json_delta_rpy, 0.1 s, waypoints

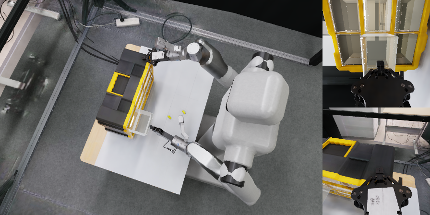R 507 -195 325, 92 26 -31, 27 -96 1, 0. L 380 90 158, 98 -19 0, 0 -1 -100, 0. Camera 234 328 1438, 9 -27 -96, -95 -33 0

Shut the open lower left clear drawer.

{"right": {"position": {"x": -0.6, "y": -0.1, "z": -6.0}, "rotation": {"roll": 0.2, "pitch": 1.1, "yaw": -0.2}}, "left": {"position": {"x": 16.1, "y": -0.8, "z": 0.0}, "rotation": {"roll": 0.4, "pitch": 0.1, "yaw": -0.3}}}
